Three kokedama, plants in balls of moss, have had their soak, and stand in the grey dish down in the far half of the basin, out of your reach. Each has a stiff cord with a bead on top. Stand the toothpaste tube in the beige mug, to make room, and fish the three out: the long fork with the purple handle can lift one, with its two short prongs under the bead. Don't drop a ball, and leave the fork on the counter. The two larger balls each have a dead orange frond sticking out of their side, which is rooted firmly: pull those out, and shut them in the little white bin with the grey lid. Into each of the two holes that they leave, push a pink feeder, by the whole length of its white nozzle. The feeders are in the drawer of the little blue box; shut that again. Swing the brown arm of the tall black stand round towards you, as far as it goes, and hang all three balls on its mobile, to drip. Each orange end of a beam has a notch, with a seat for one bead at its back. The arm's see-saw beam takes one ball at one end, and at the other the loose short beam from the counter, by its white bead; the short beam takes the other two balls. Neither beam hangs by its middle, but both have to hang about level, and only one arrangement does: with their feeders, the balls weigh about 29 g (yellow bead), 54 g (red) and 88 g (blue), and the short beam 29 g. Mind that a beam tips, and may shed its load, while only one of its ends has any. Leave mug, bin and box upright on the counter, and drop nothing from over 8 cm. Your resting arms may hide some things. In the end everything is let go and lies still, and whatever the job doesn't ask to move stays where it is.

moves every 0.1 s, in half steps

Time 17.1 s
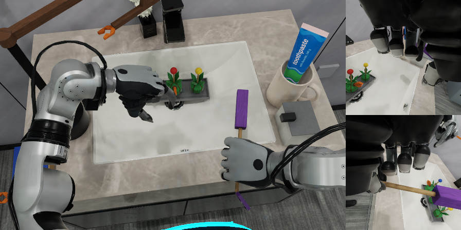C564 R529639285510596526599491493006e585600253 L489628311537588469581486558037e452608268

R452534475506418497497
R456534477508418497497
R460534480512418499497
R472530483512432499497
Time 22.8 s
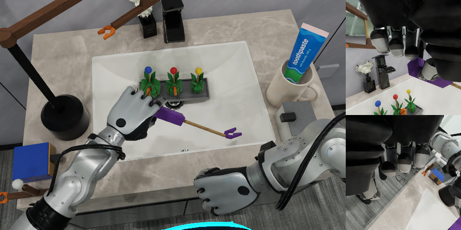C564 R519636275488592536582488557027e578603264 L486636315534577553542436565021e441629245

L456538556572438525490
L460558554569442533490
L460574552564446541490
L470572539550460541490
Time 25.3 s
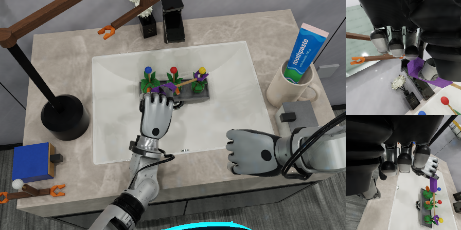C564 R534630290521591536598478499028e584591255 L487650332488539591542419540021e468641252

R561502575521586488505 L497478510
R559512574527584489500 L494464501
R559516576535584488500 L504458498
R553522572541584490500 L506456499
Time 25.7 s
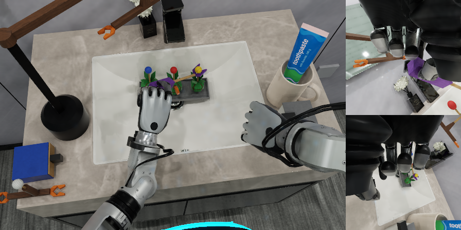C564 R544633302545584532582475449030e585593254 L486645333487540591541419542021e465640252

R547522567547582495500 L502458500
R544524561550580499500 L502470500
R544522557554578502500 L504480502
R539522548558576506500 L504488502
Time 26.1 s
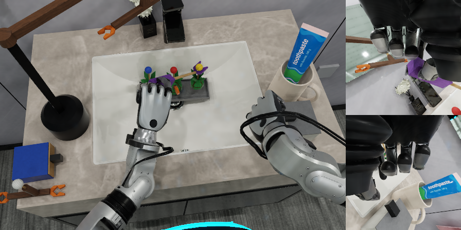C564 R551639311559576527549492413030e581606259 L486642333488541591541419542021e463639252

R540520542559576508500 L502490502
R533514530553564509500 L502490502
R528508523547554509500 L502490502
R517498512532530503500 L500494504
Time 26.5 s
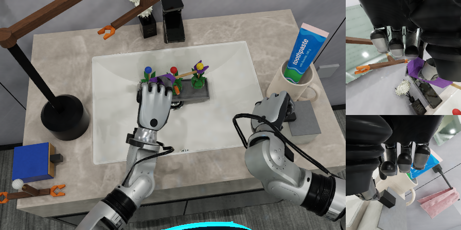C564 R555644316564573523514518403030e575619261 L486641333488540591541419541021e463639252

R507494507518514500500 L500496502
R504490502508502497500
R498494502
R496492502506498501500
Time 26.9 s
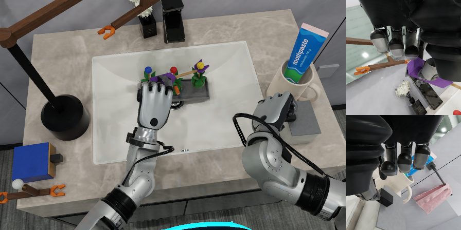C564 R556644316565572523510522403030e573621261 L486640333488540591541419541021e463639252

R496492502506498501500
R496494502
R498496502
hold
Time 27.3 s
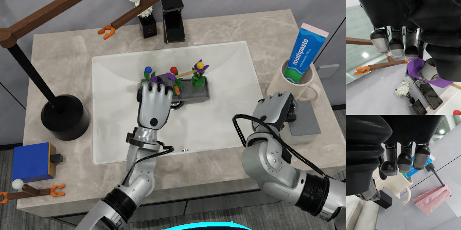C564 R556643316565572524510523403030e573621261 L486640333488540591541419541021e463639252

hold
R513516507502502498500 L498486500
R527532513 L498472500
R535536514500504498500 L500454498
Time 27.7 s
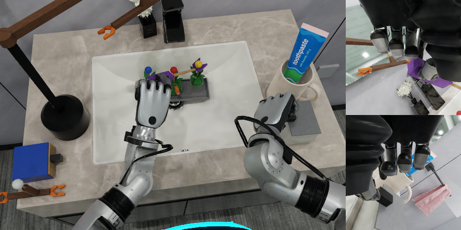C564 R558646318566571525510525404030e574622260 L485638333487540591541419542021e461638253

R529532511 L504446496
R519522506 L503440488500508500490
R514514503 L502436480500514500490
R508506501e503488506 L502440464500526500490
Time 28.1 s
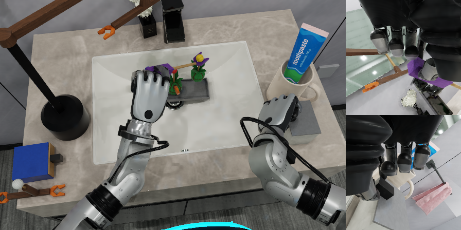C564 R561649319566571525510525404030e574623259 L485628331491539592546420538021e455635252

R506504501e503486510 L503448452498534498490e430468481
R504506498 L501456436496546498490e417458465
R502508496 L504460422494556497490
R504502498498502498476 L507458412492564497490
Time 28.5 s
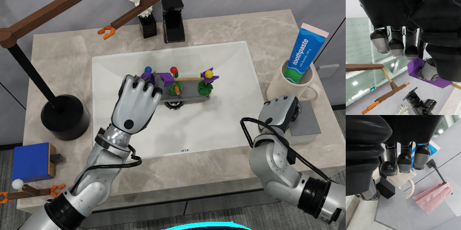C564 R561650319566571525510524404026e574622260 L484620321514540591557422526021e441627247

R504500500498502498476 L505448408494568495490
R504500500498502498488 L503448412495564493490
R504500500500502500494 L503452416495560493490
R504492500499500510494 L501464432495548491490
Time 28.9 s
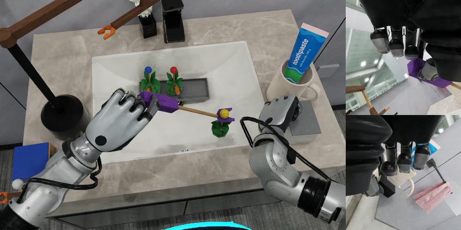C564 R562650319566571524509524403017e575621260 L485613308546542578564423504021e431615239

R504486500498500520494e516474500 L498476445495540493490
R504474500498500538490e527462493 L493494467495526493490
R502468502497498550490 L490506479496516496490
R506460503497498566490 L491516493499506494490
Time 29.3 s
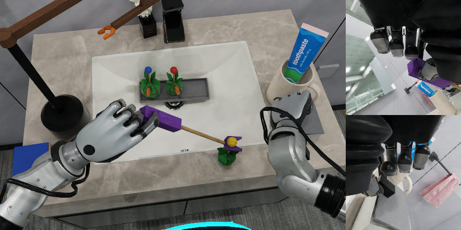C564 R564646319550584521504522403016e579615258 L486612302560542568562422494021e430612237

R512456503496498574490 L490528499
R516456504494498582490 L491534505
R517456506493496586490 L489534507
R521458506493496588490 L489530507
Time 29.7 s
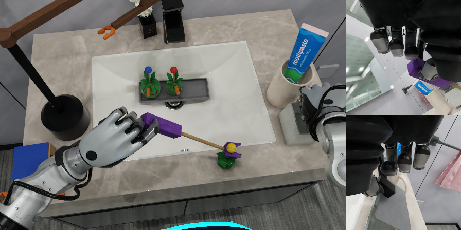C564 R570639319510598518494519402016e586607249 L486617301561542568561421493021e430614237

R525460507495496588490 L489528507
R526466505496496582490 L489520505
R528472505496496576490 L489518507
R528480503497498566490 L489512505
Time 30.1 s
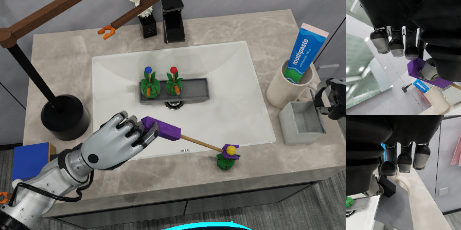C564 R575635320465593514488510401016e587607246 L485621301561541568561421493021e431616237

R530488501496498558490 L491506507
R530494499497500550490 L491504505
R530500499495500548490 L491502505
R528506497496500542490 L489502505
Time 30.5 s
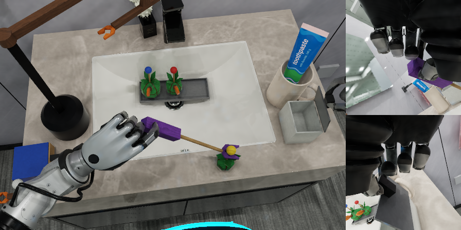C564 R579633321440579512487505401016e585610250 L485621301561541568561421493021e431616237

R526512497496500538490 L491502505
R517512494496500524490 L491500505
R509514493495502512490 L493498505
R503512490496500504522 L496498504
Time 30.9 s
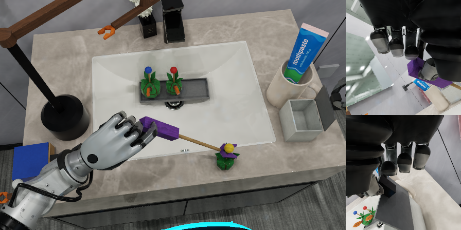C564 R582633322430570513485503401017e583610256 L485621302560542568561421494021e431616237

R499512492496498502522
R501512492496498502515
R498506496
R496504498
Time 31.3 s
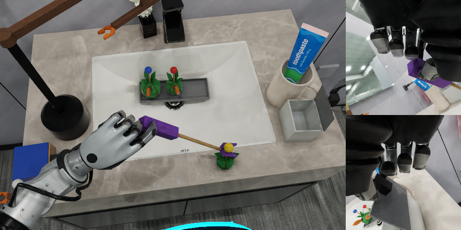C564 R582635321430571511486502401031e583610256 L484621302560542569561421495021e431616236

R496504498
hold
R500496502
R500496502
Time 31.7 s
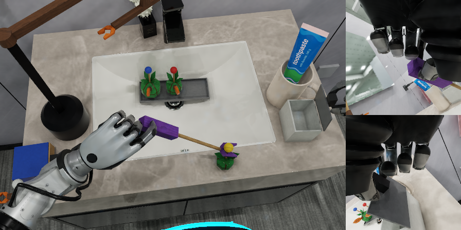C564 R582635320430570510486500401031e583611256 L484621302560542569561421495021e431616236

hold
R498496502
R500496502
hold
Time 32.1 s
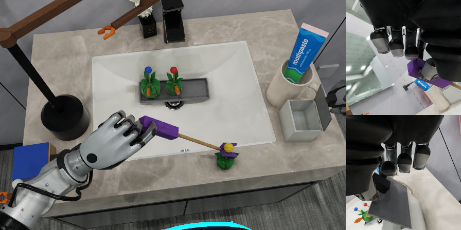C564 R582635321429570510486501401031e583611256 L484621302560542569561421495021e431616236

hold
hold
hold
L492502497498500500490
L484502494496498500490
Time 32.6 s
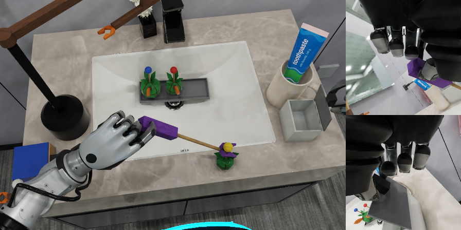C564 R582635321429570511486501401031e583611256 L483622302559542569561421496021e430615236

L460502496
L444498498
L431498503500498498490
L427498505498496498490
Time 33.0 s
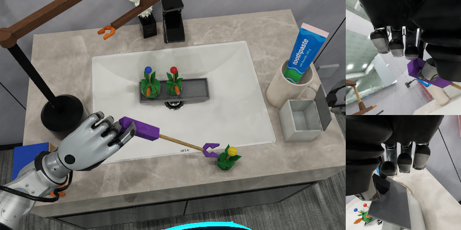C564 R582635321430570511486501401031e582611256 L474622301558543569561421497021e429611233

L433498511500482498490
L438496518500470500490
L438498534502450500490
L433496545504436500490
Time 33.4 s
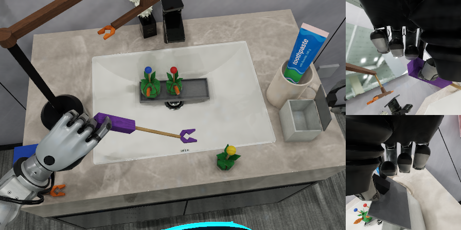C564 R582635321430570511486501401031e582611256 L462623304542545579561422512021e428609230

L444508557504434500490
L457516562504436504490
L485542571502440504490
L505566573497444510490
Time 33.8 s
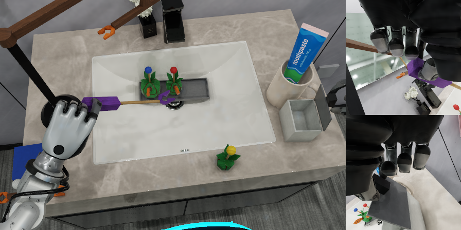C564 R582635321430570511486501401031e582611256 L456628314510545589551421534021e431618232

L528582575497452510490
L534592576497456514490
L538580558497470512490
L530562543497480514490
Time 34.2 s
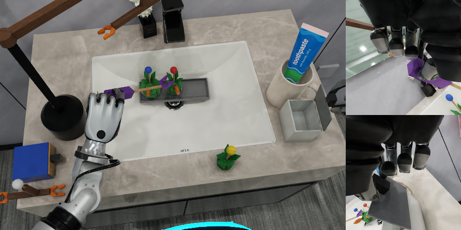C564 R582635321430570511486501401031e582611256 L462642325488548587542423548021e443633242

L516532520499492512490
L513512507501498508490
L510498501503502506490
L514494499504504504490
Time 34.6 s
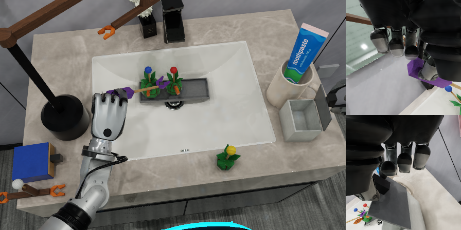C564 R582635321430570511486501401031e582611256 L462646327483549586542425551021e446635244

L516494500504504504490
L514492499504504504490
L512492501504504504490
L510494501
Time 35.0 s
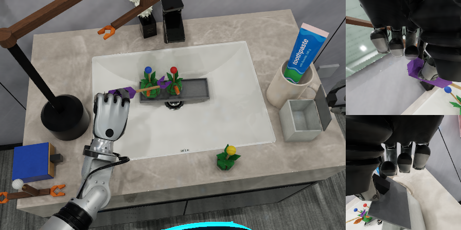C564 R582635321430570511486501401031e582611256 L463645327483547586544425550021e446635245

L506498501
hold
hold
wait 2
L509500511
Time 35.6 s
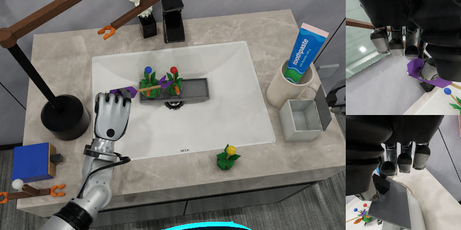C564 R582635321430570511486501401031e582611256 L464645327483547587544425549021e447635245

L520500520
L525502527
L523506529
L521506528
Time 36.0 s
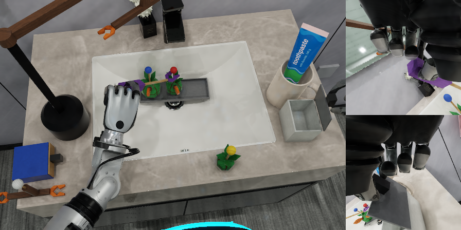C564 R582635321430570511486501401031e582611256 L469644332484546587544424548021e450635249

L523508529
L512494517
L503480506
L496466498
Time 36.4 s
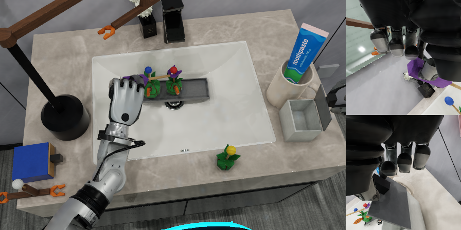C564 R582635321430570511486501401031e582611256 L470643335483547587544425549021e452634252

L502460498
L502458498
L502454500
L500466500
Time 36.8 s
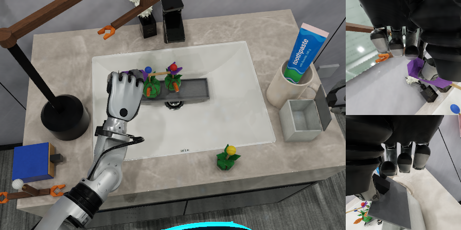C564 R582635321430570511486501401031e582611256 L471637334483548586545426550021e450632252

L500480500
L498488502
L498490502
L496490502
L496490502
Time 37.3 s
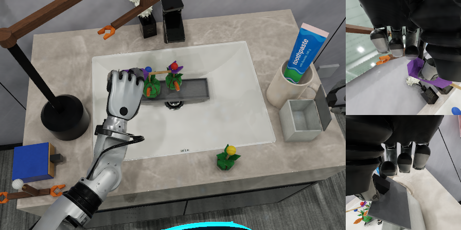C564 R582635321430570511486501401031e582611256 L471636334483548586545426550021e449632253

L498492502
L498494502
L498496500
hold
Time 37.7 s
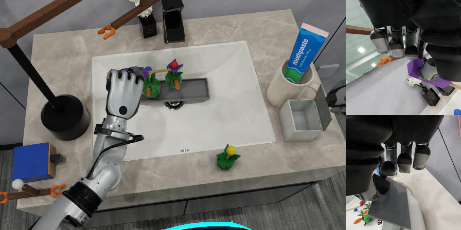C564 R582635321430570511486501401031e582611256 L471635335483547587545425549021e449632253

hold
hold
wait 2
L500488500
L500472500
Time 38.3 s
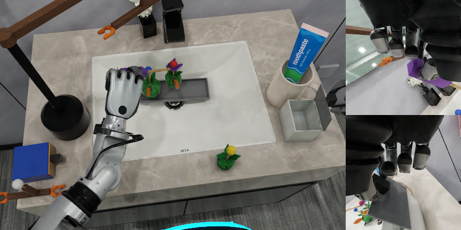C564 R582635321430570511486501401031e582611256 L470634334483547587544425549021e449631253

L500456498
L504448496500504498490
L501440486500510498490
L500436476498516498490
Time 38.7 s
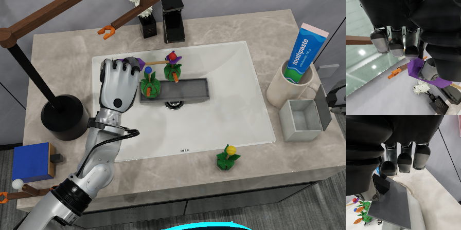C564 R582635321430570511486501401031e582611256 L469624333484546588547425547021e444627252

L496444457498526496490
L500454442499536494490
L496464421499548494490
L495468407499558492490
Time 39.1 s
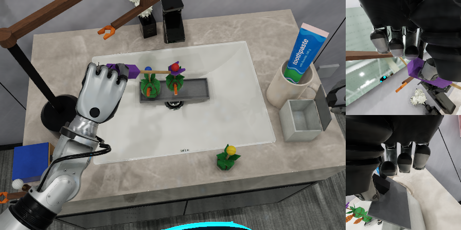C564 R582635321430570511486501401031e582611256 L466617323502546589556426537021e434619243

L496466397499566490490
L499462393499568486490
L500460403499566486490
L499460413499560486490
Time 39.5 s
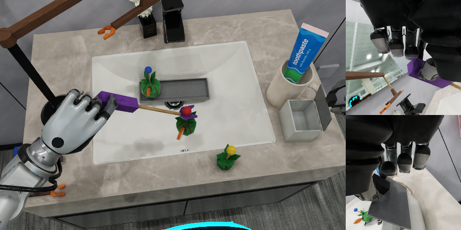C564 R582635321430570511486501401031e582611256 L466612307537546581565425513021e428605231

L495468433499548486490
L493480447499538490490
L493492467499526490490
L492506481498516496490
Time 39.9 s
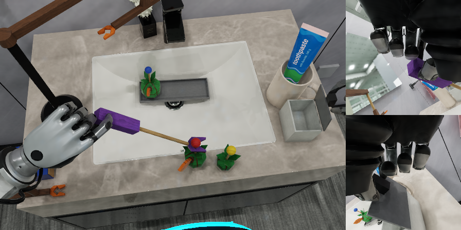C564 R582635321430570511486501401031e582611256 L467610299557544570563423497021e428601230

L493520493496508496490
L492530499496502496490
L492536501
L490536503
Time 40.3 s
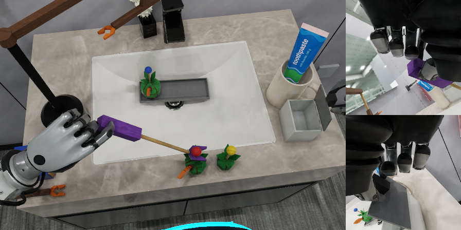C564 R582635321430570511486501401031e582611256 L468614298560543568563422495021e428604230

L490534503496496498490
L490530503496496498490
L490524503496496498490
L490520503496496498490
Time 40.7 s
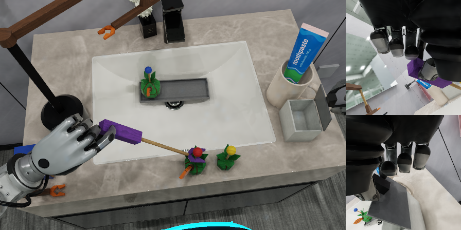C564 R582635321430570511486501401031e582611256 L468618298560543568563422494021e428606231

L490514503496496498490
L490510503494496497490
L490508503494496497490
L490506503494496497490
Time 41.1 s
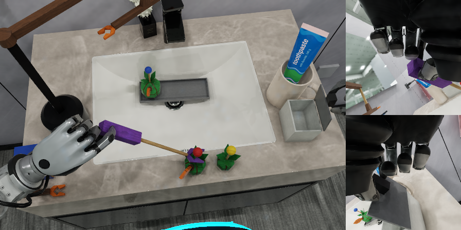C564 R582635321430570511486501401031e582611256 L467619298559543568563423495021e428607231

L492506503496496496490
L492504501496496496490
L494504501
L496500502
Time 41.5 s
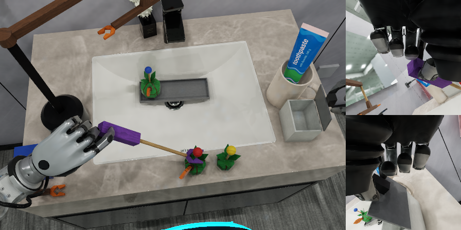C564 R582635321430570511486501401031e582611256 L467620298559544568562422496021e428607231

L496498502
hold
hold
hold
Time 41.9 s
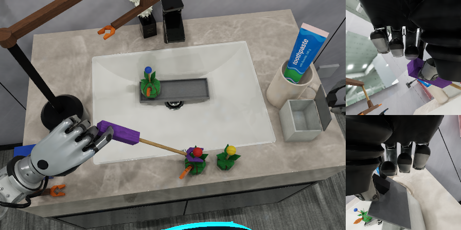C564 R582635321430570511486501401031e583610256 L466620298559543568562421497021e428607231

hold
R504478502 L500500498
R510454505 L501500494502502500490
R504448500 L474498495
R497456494498500500500 L448498499
